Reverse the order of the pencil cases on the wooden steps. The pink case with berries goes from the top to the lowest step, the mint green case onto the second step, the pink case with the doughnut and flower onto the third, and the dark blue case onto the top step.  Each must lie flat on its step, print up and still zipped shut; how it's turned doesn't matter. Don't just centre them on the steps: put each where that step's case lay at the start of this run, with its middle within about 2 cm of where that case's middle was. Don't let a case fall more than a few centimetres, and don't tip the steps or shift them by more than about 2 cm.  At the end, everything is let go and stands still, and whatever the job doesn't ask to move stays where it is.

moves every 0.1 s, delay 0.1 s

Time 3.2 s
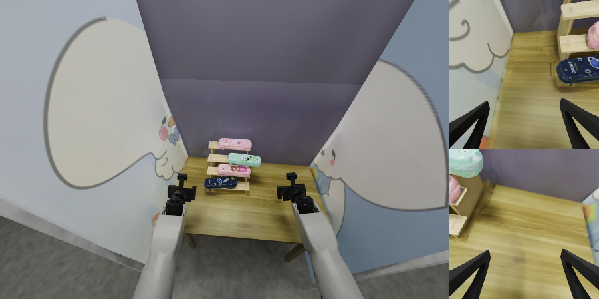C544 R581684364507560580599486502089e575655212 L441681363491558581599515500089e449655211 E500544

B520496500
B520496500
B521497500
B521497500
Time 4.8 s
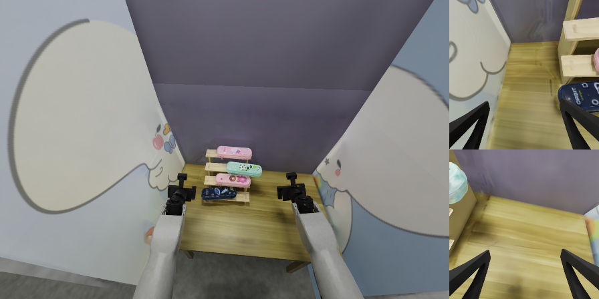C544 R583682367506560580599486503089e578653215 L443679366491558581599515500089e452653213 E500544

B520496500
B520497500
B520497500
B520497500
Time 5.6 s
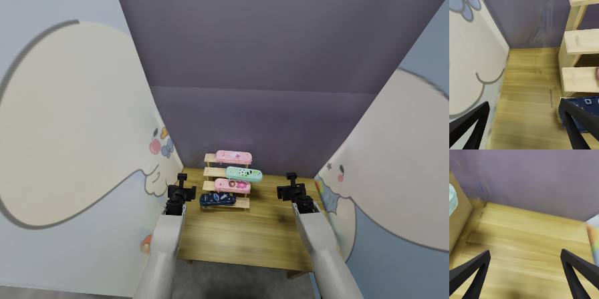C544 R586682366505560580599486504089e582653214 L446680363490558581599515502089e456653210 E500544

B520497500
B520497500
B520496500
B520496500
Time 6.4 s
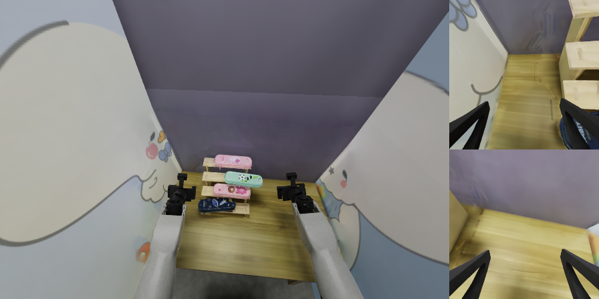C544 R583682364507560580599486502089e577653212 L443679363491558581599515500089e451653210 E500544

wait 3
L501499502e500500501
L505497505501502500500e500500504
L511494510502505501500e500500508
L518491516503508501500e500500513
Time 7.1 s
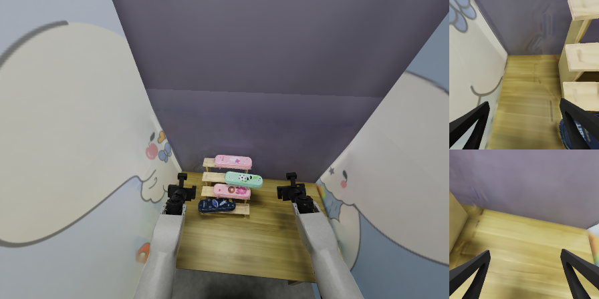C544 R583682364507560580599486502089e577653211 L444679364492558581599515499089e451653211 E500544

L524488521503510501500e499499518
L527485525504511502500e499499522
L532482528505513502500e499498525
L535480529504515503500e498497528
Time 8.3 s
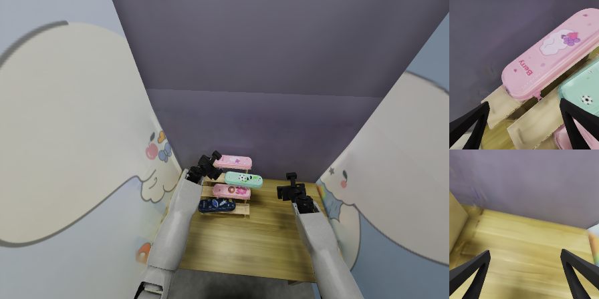C544 R583682363507560580599486502089e577653211 L488661389540554574570534437089e450648242 E500544

L527487512499520513500e497485536
L522488510499519514500e497485534
L516490509498518514500e497484533
L511492507497517515500e497483532
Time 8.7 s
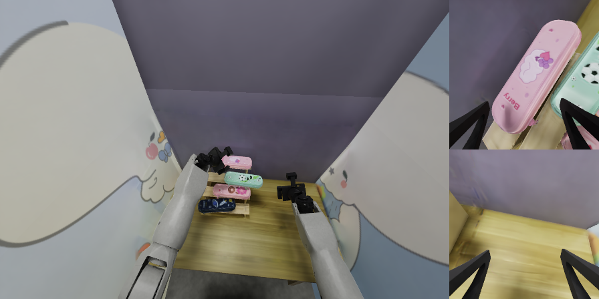C544 R583682363507560580599486502089e577653211 L499658392549564559543542420089e449642255 E500544

L505493506496515515500e497483531
L500493506496514515500e497483528
L497493505496512515500e498483526
L494494505496510515500e498484524
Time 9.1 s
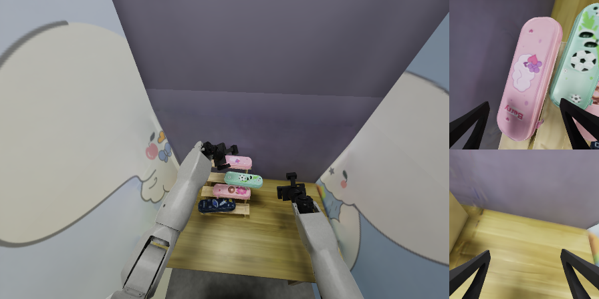C544 R583682363507560580599486502089e577653211 L502656393545577544515542410089e448636266 E500544

L492493504496509514500e498485521
L490494504497508512500e498486518
L489494503497506510500e497488515
L490496502497504509500e498490512
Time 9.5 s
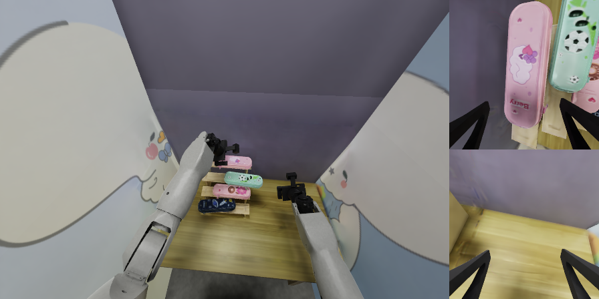C544 R583682363507560580599486502089e577653211 L500654393535587534497538407089e448631274 E500544

L492497502498503507500e499493509
L496497502499502504500e499496505
L498499501e499498502
hold
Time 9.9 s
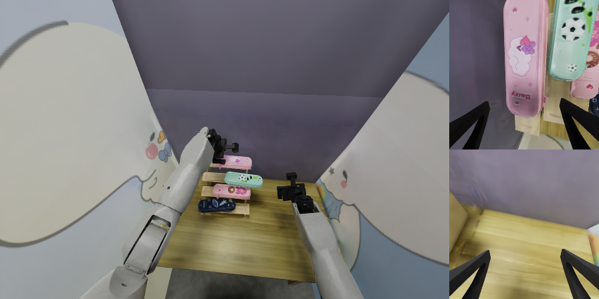C544 R583682363507560580599486502089e577653211 L498653394530590531491535407089e447628277 E500544

L498502500
L498502500
hold
hold
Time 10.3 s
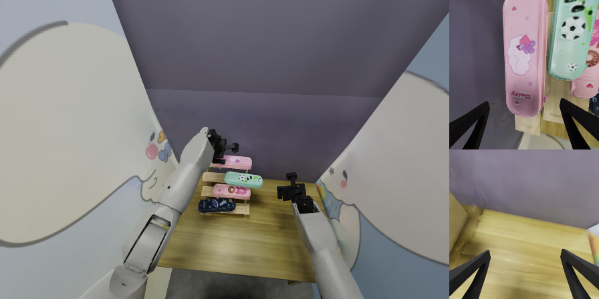C544 R583682363507560580599486502089e577653211 L497653394530591530490534407089e447628277 E500544

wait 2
R492502494498494495500 L500501500
R484504488496488490500 L501502501
R482505484495484488500 L501502501
R488506483496485487500 L501502501
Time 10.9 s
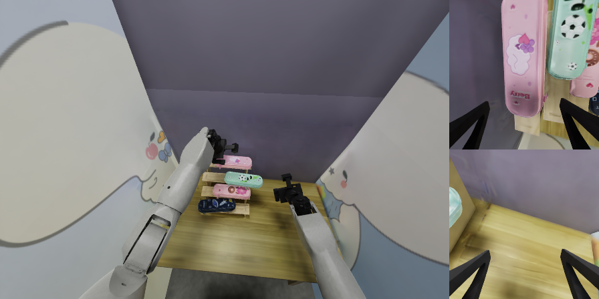C544 R576683361502562579597479514089e582652210 L497654394529591530490534406089e447628277 E500544

R488505485496486487500 L502502501
R486504486496486487500 L502502501
R481503487496485487500 L503503501
R481502488496485487500 L503502502500501500500
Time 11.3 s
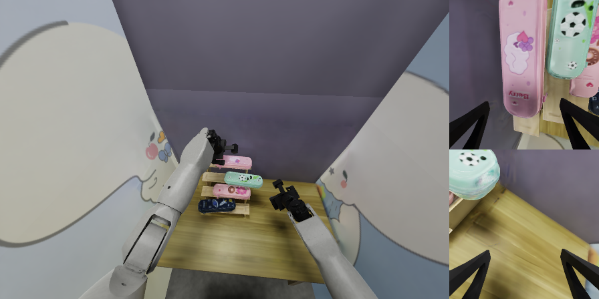C544 R570686354497567574587465535089e596650208 L497655394529591530490533406089e447628277 E500544

R481501489496485487500 L503502502
R481498492497485488500 L503501502
R478498492497485488500e519492514 L503501501
R476500491497486487500e514494515 L503502501
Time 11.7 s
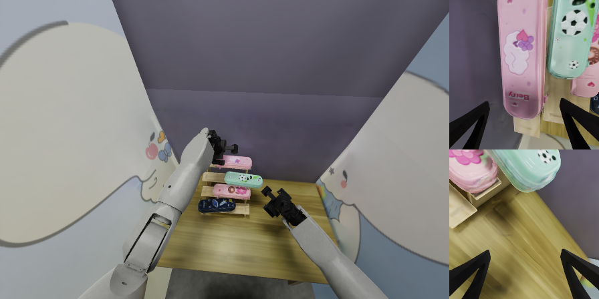C544 R560689348493573568570455556089e607646212 L496656394528591529489533406089e448627278 E500544

R470501491497487488500 L503502501
R464500491497486490500 L503503501500501500500
R480496499499491493500 L504502501
R483495502500492493500 L503501501
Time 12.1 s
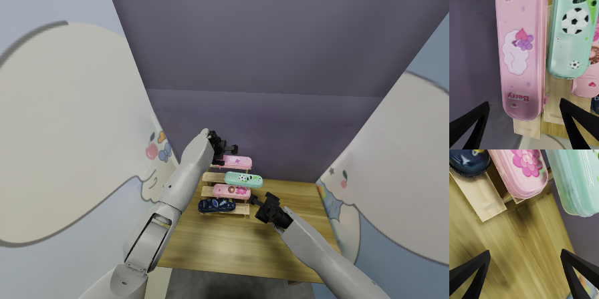C544 R546691342491578562550450570089e611644218 L496657394528592529488533406089e448627278 E500544

R478500499499491491500e495500516 L503500502
R472502496498490492500e490503514 L503501502
R467501496498491493500 L503501501
R464502494497491493500 L503501501e498497503
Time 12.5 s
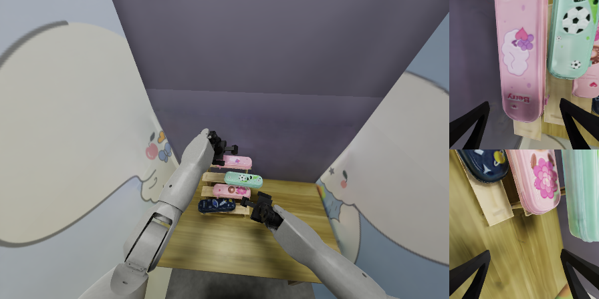C544 R538691341492580560535446576089e610643225 L497658395528592528488533406089e448627278 E500544

R466500497498491493500 L503501501500501500500e498497503
R469495503500491492500e482503520 L502501501
R468496502499490492500e478504518 L499500502
R462499496498490493500 L499501502
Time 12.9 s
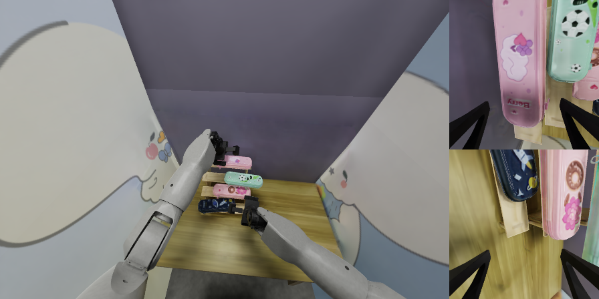C544 R525693338494583556518446582089e607643233 L498659395528592528487533406089e448627278 E500544

R460503492497490494500
R468500499498491493500e476504515 L500500501
R476498505499493494500e474506508 L501500502
R476499501500494496500
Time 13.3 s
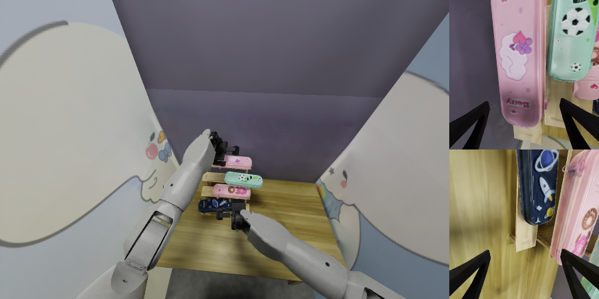C544 R512695335496586551501449586089e599645239 L498659395528592528487532406089e448626279 E500544

R481507499499496498500 L500501501
R490509504e479507493
R497508507499499499500e477509486
R496508504 L501501501
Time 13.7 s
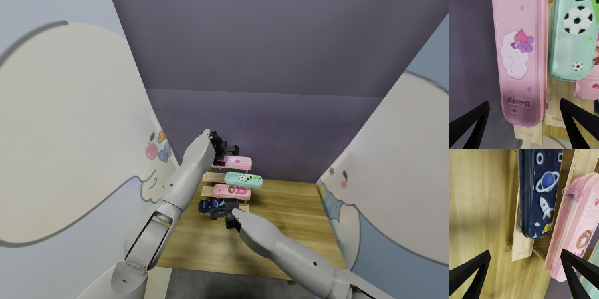C544 R507695338496586551495449586089e592646240 L498659395528592528487533406089e448626279 E500544

R490512494498498500500 L501501500499500500500
R492510497e482507487
R496507502499499499500e480507486 L501500501
R495509500
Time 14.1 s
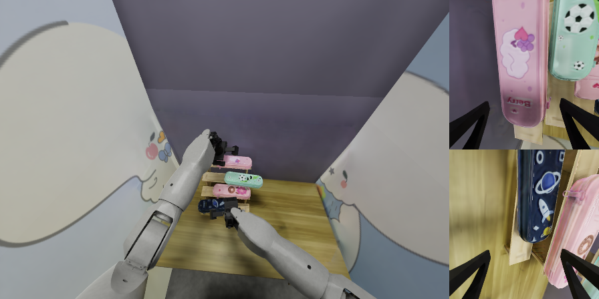C544 R506698339496586551494449586089e586648236 L497660396528592528487533406089e448626279 E500544

R492507495
R496502498
Re493503492
Re494503492
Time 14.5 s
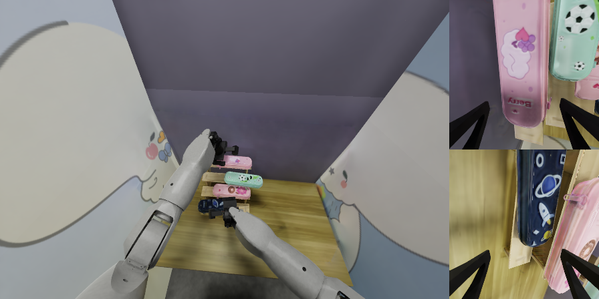C544 R504700339496587550493450586089e582650234 L497660396528592528487532406089e448626279 E500544

R499502497
R499501499
R501499501
hold
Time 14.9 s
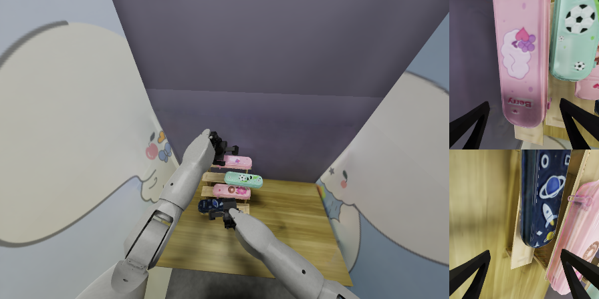C544 R504701338496587549493451587089e581650233 L497660396528592528487532406089e448626279 E500544

hold
hold
hold
hold
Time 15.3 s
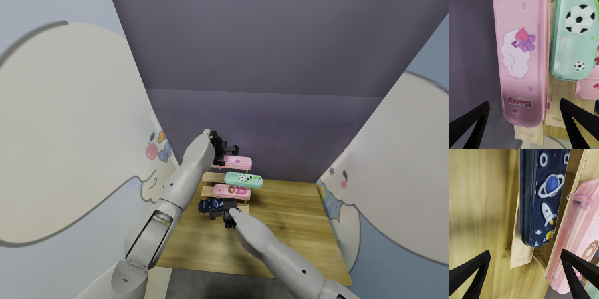C544 R504700338496587549493451587089e580650233 L497660396528592528487532406089e448626279 E500544

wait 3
R497508508501501499500
R494517515501503499500
R492523519500505499500e465502501
R491520520500505500500e460501501
R489518515500504501500
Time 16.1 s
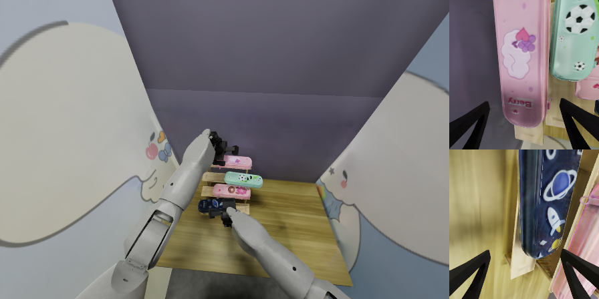C544 R504708343500587550496450587089e573651233 L497660396528592528487532406089e448626279 E500544

R490521505
R495521501
R500520501e486500495
R501511501e489501495
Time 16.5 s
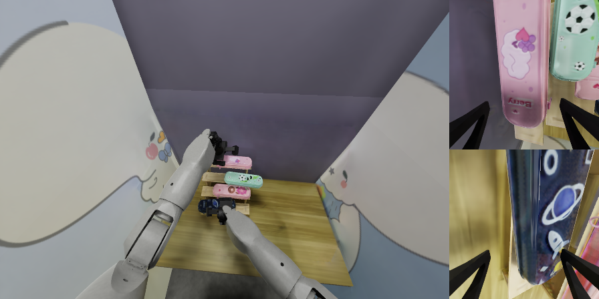C544 R500714347500586551498450586089e564651234 L497660396528592528487532406089e448626279 E500544

R501508496
R499507486
R501507480
R501507475
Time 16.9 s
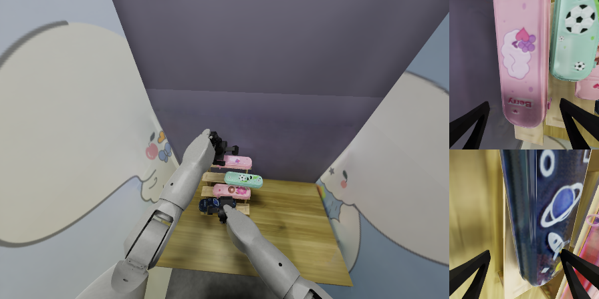C544 R500714348500586552499448586089e562651232 L497660396528592528487532406089e448626279 E500544

R502507475
R503507476e499504478
R503507477e497503477
R501508481
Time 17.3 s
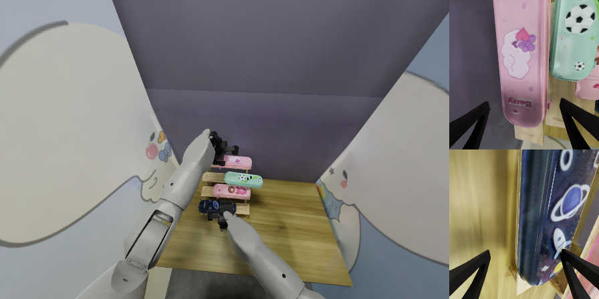C544 R501714341501585552498448585089e564652226 L497660396528592528487532406089e448626279 E500544

R499507488
R499496492
R500486492
R498482497499502499500
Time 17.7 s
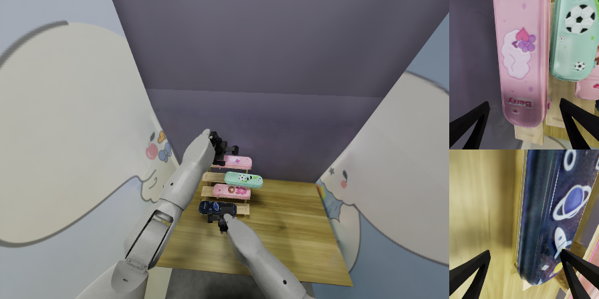C544 R501714338500587550499450587089e563652223 L497660396528592528487532406089e448626279 E500544

R497479506502504499500e488499499
R491487511501506500500e476498502
R484492511500507502500
R484497509500506501500
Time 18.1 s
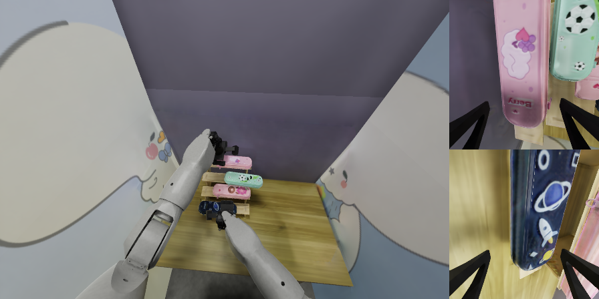C544 R500709339504587549504450587089e560652223 L497660396528592528487532406089e448626279 E500544

R491499505500503500500
R494498507501503500500e484498501
R496498508501504500500e483497500
R496499504e494498504 Le500500500
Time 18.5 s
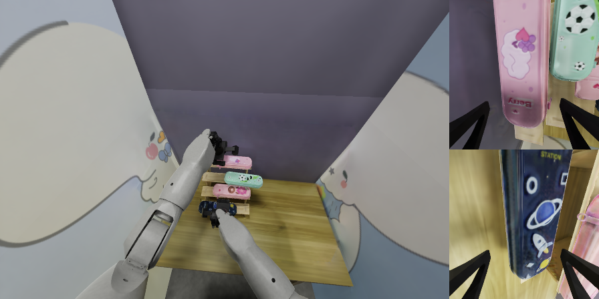C544 R497708341507587549508450586089e553651224 L497660396528592528487532406089e448626279 E500544

R492498502500502500500
R494499504500502500500
R499499506e499499508 Le500500500
R498497508501503500500
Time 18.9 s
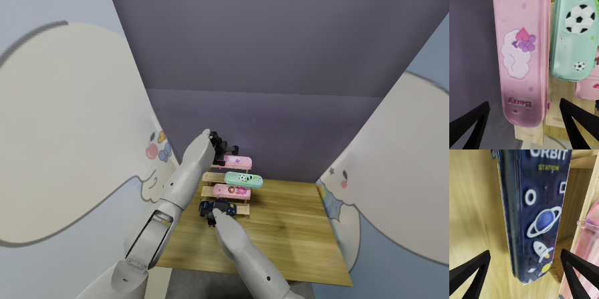C544 R494709341508587548511451587089e550651225 L497660396528592528487532406089e448626279 E500544

R497498508501503500500
R497499505
R497498502
R499498502
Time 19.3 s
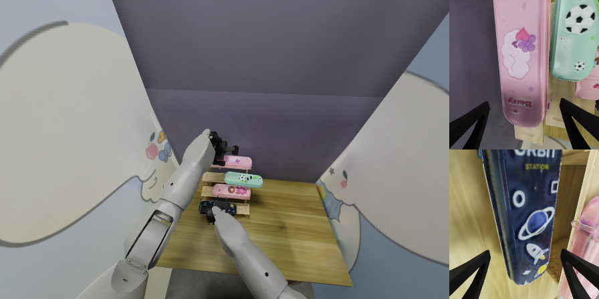C544 R494709343510587549513451586089e549650227 L497660396528592528487532406089e448626279 E500544

R500498502
R501498502
R501499502
R500499502
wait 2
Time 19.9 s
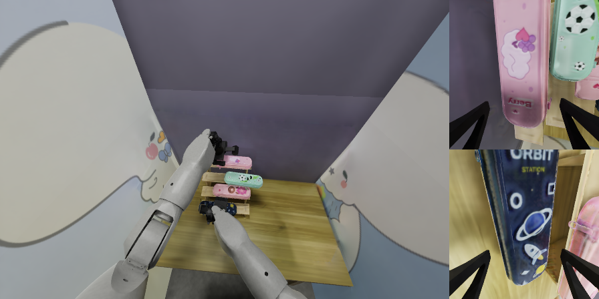C544 R494708343509587549514450586089e549650227 L497660396528592528487532406089e448626279 E500544

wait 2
R504506503500498500500 L501509503
R508510506500496500500 L501516506
R509511506500496499500 L501517506
R508510506 L501513504
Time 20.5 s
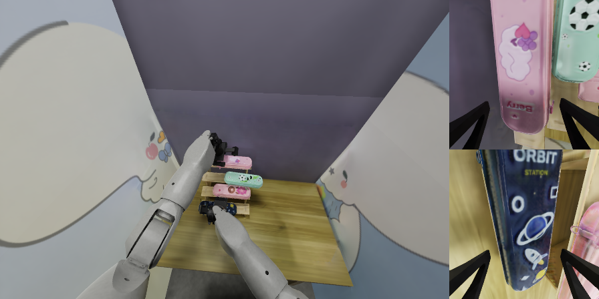C544 R494710344507587549511450586089e549650228 L497664397528592527487532406089e449626280 E500544

R503509506 L502509505
R499507505 L502508505
R498503503 L501505503
R498503503 L501504502
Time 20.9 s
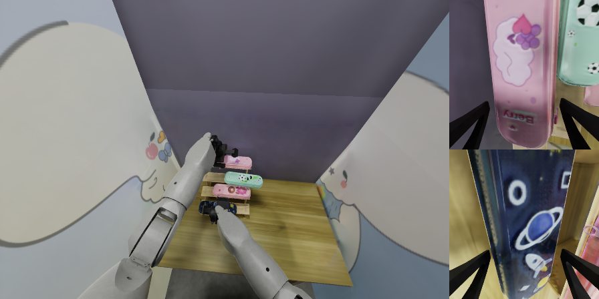C544 R496714346509587549510450586089e550650229 L497668399528592527487532406089e451625280 E500544

R500505504 L501505503
R500506504 L501507503
R500506504 L501507503
R499503503 L501505502
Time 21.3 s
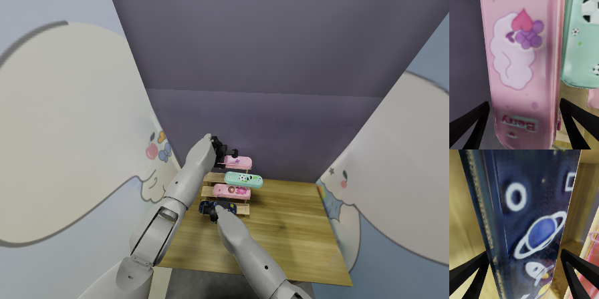C544 R496716347509586550510450586089e549650230 L498670400528592527487532406089e452625281 E500544

R499501502 L501502501
hold
hold
hold
R499500500499499501460 L501499501501501500460
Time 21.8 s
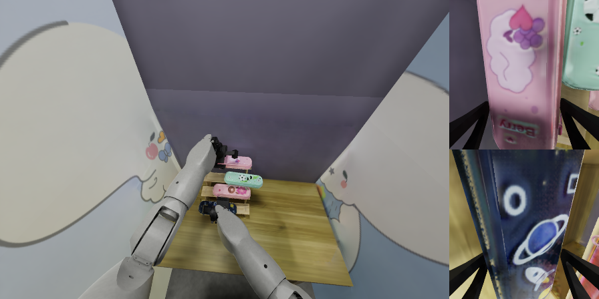C544 R496716348508587549510450586089e549649231 L498671400528592527487532406089e452625281 E500544

R499500500500499501460 L500499501501501500460
R500499501500500500460 L499500500500500500460
R501499500500500500460 L499500500500500500460
R501500500500500500460 L499500500500500500460
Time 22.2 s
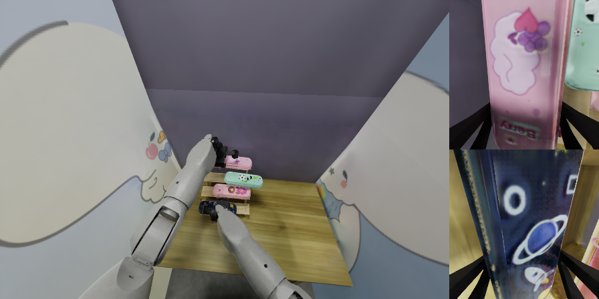C544 R496717348507587549510450586078e549649231 L498671400529592528487532406075e452625281 E500544

hold
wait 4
R499490492 L499492497
R498479484 L498483494
R500469476 L497474489
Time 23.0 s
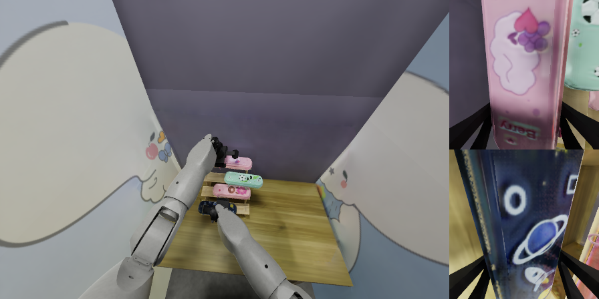C544 R495714347507587548510451587078e550650230 L498670399528592527486532406075e451625280 E500544

R501469467 L495471487
R510473469 L492478484
R519476477e510505470 L490487484501498499490
R523475482e505503470 L489491482
